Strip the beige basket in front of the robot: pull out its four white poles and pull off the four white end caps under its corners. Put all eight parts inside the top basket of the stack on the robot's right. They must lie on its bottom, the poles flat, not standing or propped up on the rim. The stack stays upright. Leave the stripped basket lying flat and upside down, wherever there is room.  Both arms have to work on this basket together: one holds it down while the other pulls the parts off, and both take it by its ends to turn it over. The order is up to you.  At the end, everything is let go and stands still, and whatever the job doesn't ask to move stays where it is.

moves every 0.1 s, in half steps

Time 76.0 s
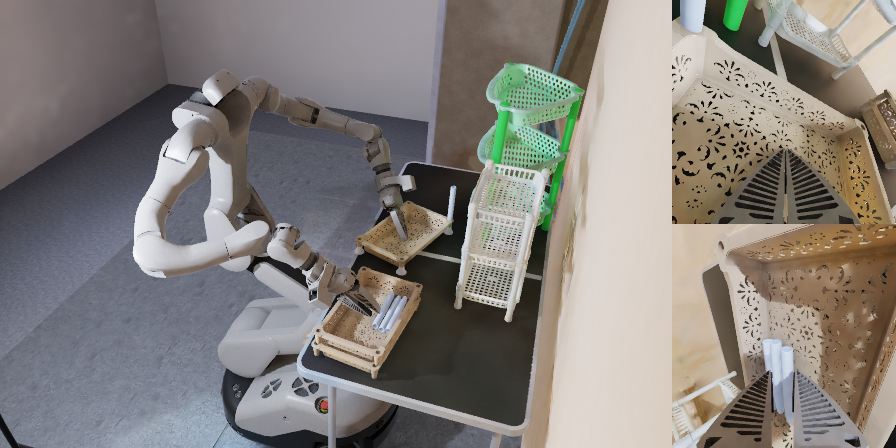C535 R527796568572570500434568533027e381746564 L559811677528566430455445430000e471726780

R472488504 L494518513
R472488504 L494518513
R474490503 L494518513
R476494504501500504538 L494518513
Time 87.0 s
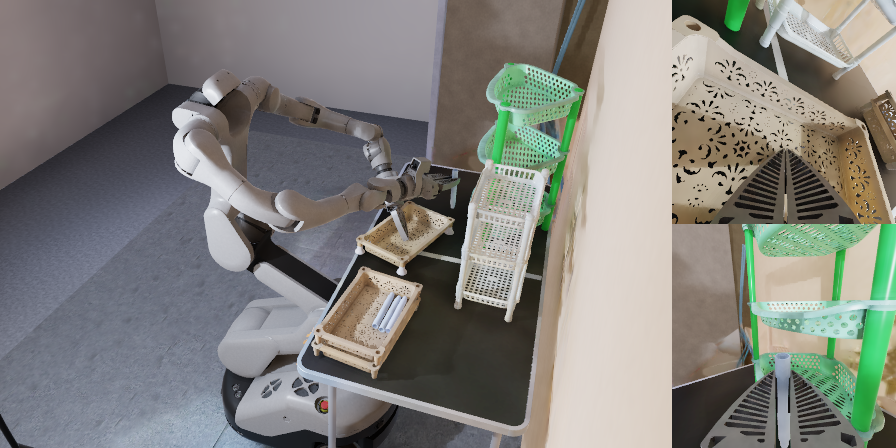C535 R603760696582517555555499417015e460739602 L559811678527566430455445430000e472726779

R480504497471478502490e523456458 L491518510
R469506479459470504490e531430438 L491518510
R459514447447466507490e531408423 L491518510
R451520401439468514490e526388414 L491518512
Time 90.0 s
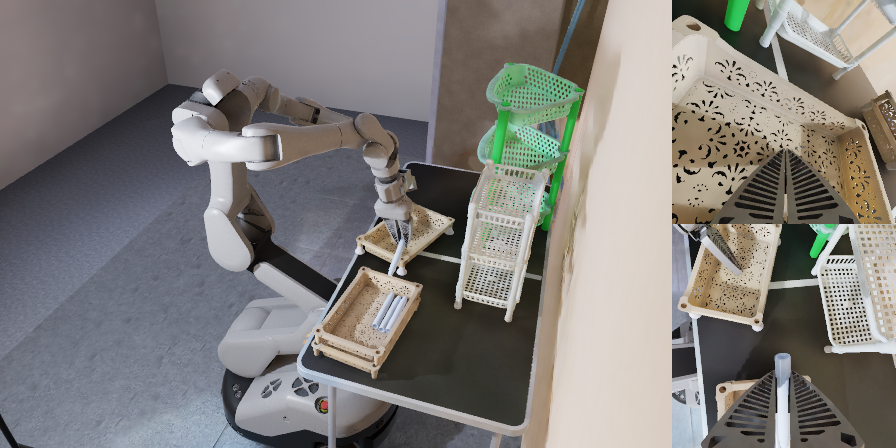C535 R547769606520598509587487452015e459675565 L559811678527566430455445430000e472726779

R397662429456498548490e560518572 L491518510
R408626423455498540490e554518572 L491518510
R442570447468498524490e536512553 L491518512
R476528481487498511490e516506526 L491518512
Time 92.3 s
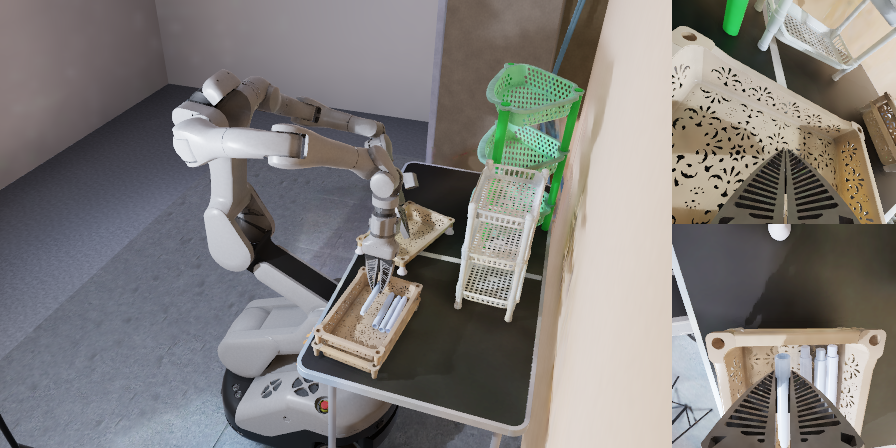C535 R531797592496598483589496455015e469682577 L560808677527568432456446429000e473725779

R503520501 L503476501
R504522501e505504507 L506474504
R504524501e505504509 L508472505
R504516501 L508472505
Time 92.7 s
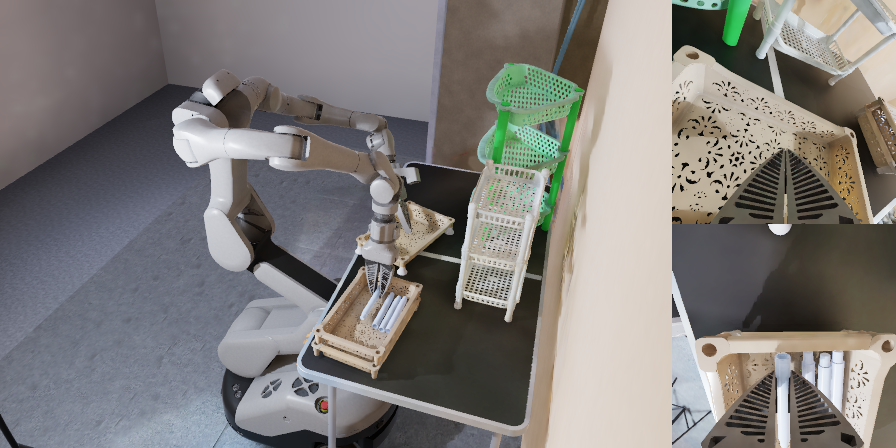C535 R531801592496598483589496455015e469683577 L562803678527568432455446429000e474723779

R504510501 L509472507
R500510500 L506478506
R500506500499500498514 L503490503
R500502500499500498514
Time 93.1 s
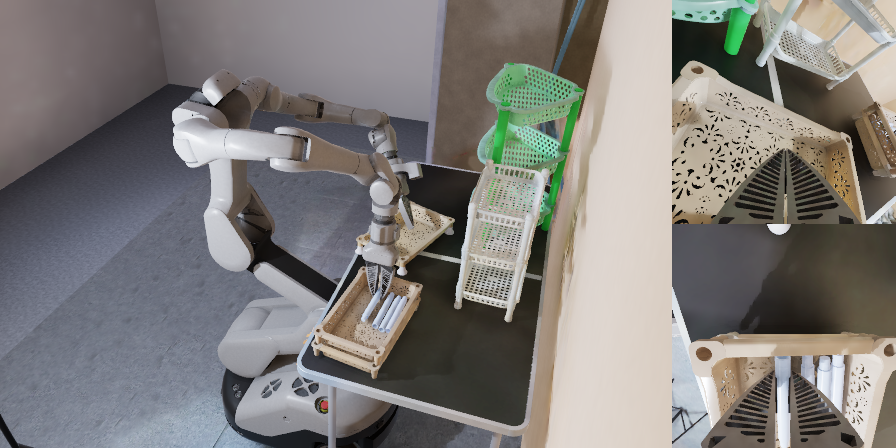C535 R532802592497598483590495456016e469684577 L563799678527568432455446429000e475722780

R497500499500500500512
L494502500
L494502500
hold
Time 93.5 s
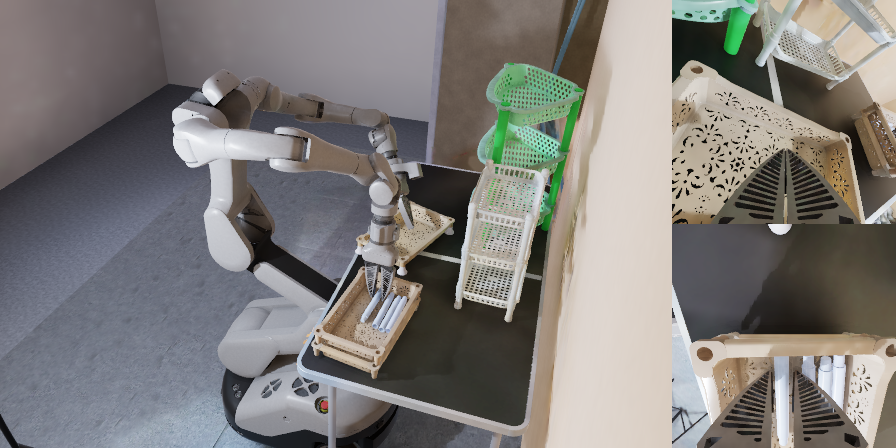C535 R532803592497599483590495456026e469684577 L563799678527568432455446429000e475722780

hold
R500490500 L503490503
R501480502 L508478505
R503476503 L513474506
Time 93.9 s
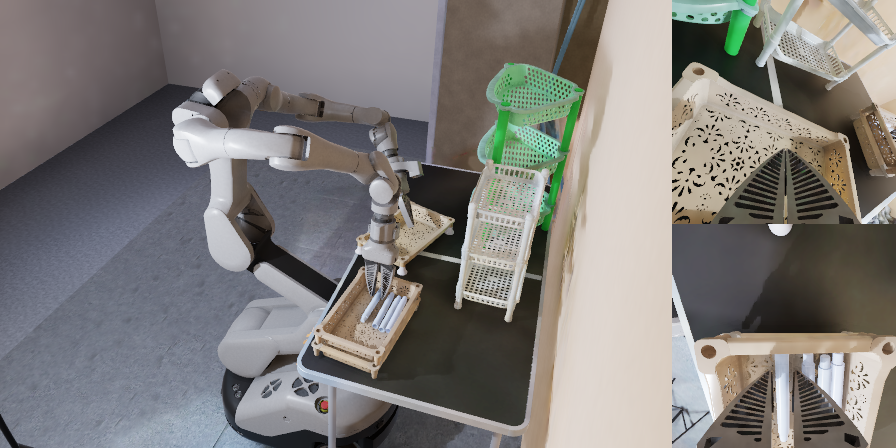C535 R531801592496598483590496456026e469683577 L563797679526568432456445429000e476720780

R504474505 L515472505
R502472506 L515470507e508472505
R503472508 L517468506e510468505
R505472507 L520468508
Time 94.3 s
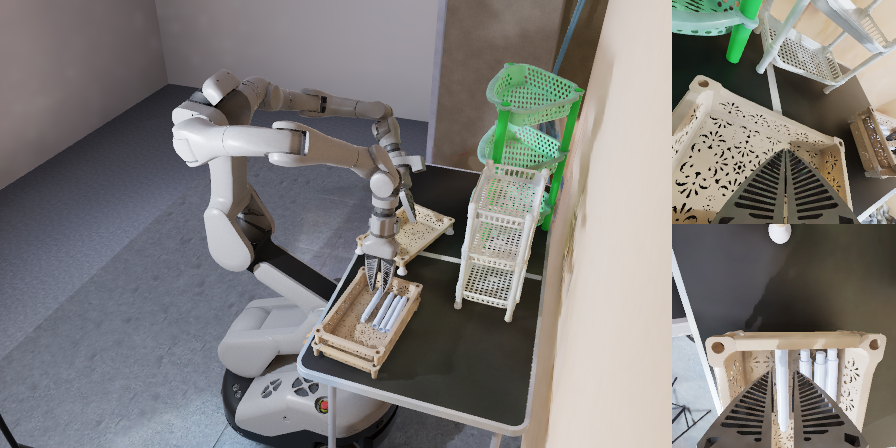C535 R532796593496598483589496456026e469680578 L566792680526568432456445429000e477716780

R505472507 L519466506
R502470506e502472510 L515470507
R502474506e502472510 L513476506
R508480504 L510480503
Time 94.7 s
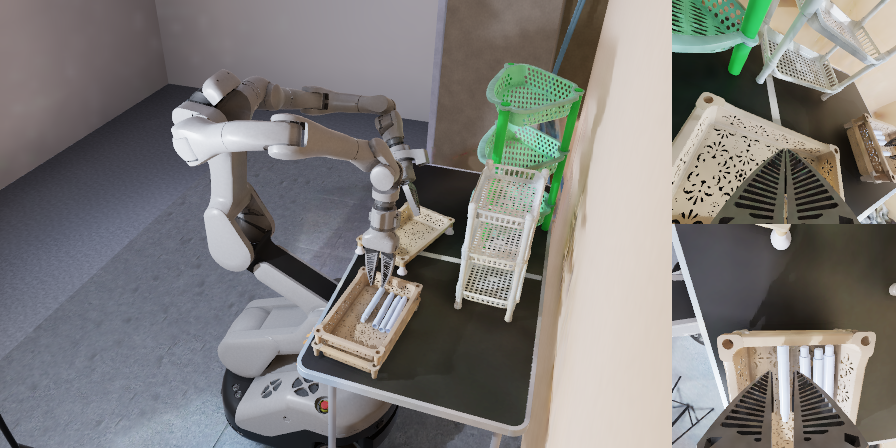C535 R531791593496598483589496455026e469675579 L568787681526568432456445429000e479714780

R508484504 L507484502e505480502
R504480505 L510480503e505478502
R503476508 L520468508
R503474508 L519466506
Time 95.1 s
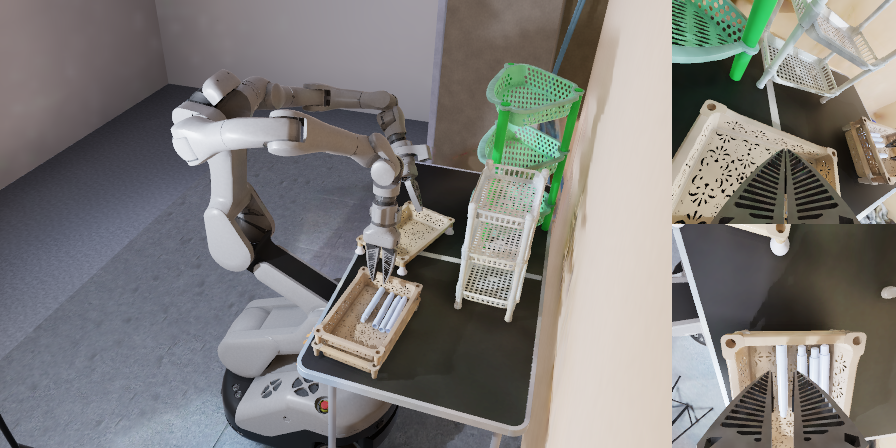C535 R532788594496598483589496455026e469673579 L570784682526568432456446428000e480711780

R502472506 L512470504
R502478506 L509476501
R503488503 L507486502
R501494504 L504492501
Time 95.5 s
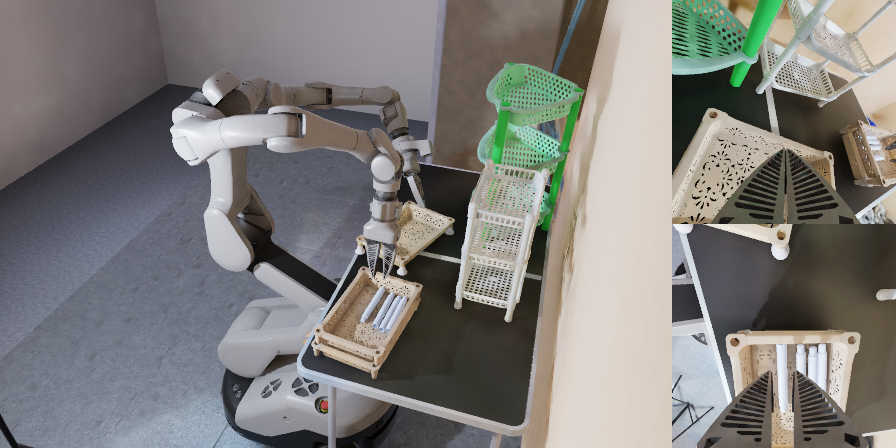C535 R532785595496598483590496456026e468671580 L572780683526568432456446429000e481709779

R501488504 L505488502500500500530e501484502
R501482504e500480511 L505482502500500500530e503480501
R501486504e502482510 L511482502499498498522
R509492501 L509490501
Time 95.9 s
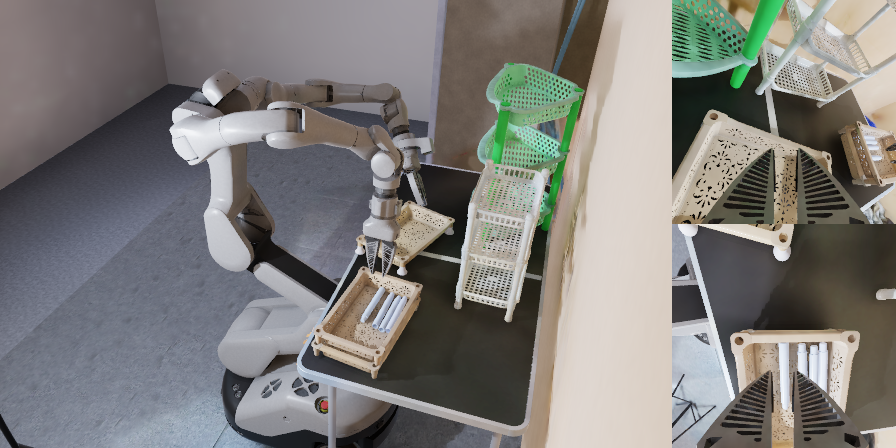C535 R531783595496598483589496455026e468669580 L572778683526568432456445429028e482707780

R507496502 L504496501
R504498501 L504496499
R504498501 L504496499
R504498501 L504496499
L503496497
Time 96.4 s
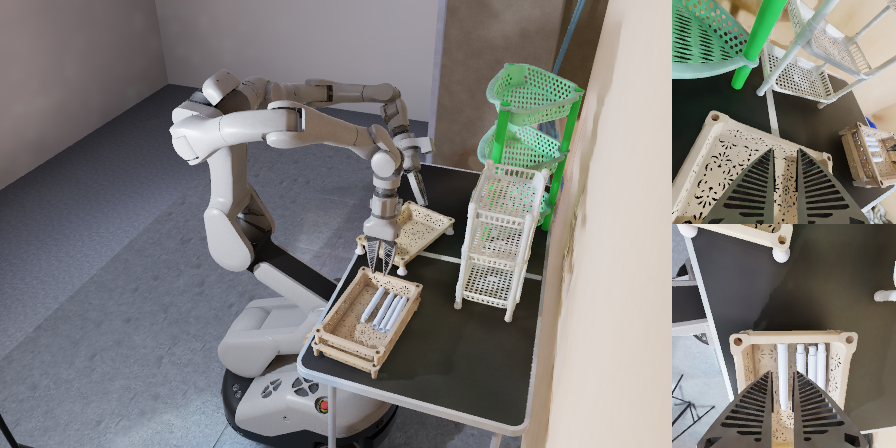C535 R532783595496598483590496456026e468668581 L572778684527568432456446428028e482707780

L501498497
hold
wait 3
R504502505e503504501
R516508520504492499500e503510501
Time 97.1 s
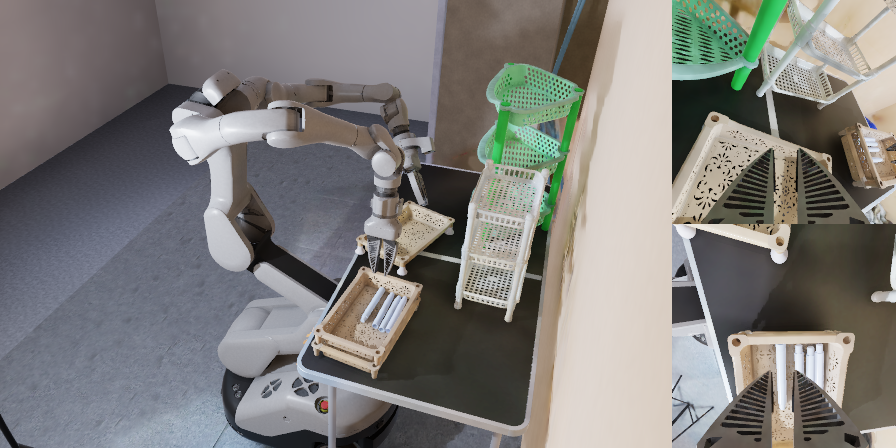C535 R533782596497599483590495456026e468669581 L573777683527568432456446428028e482707780

R528516543509482497500e504518499
R538524565518474496500e505528496
R545526582521468494500e506536494
R547526594523462492500e506544494
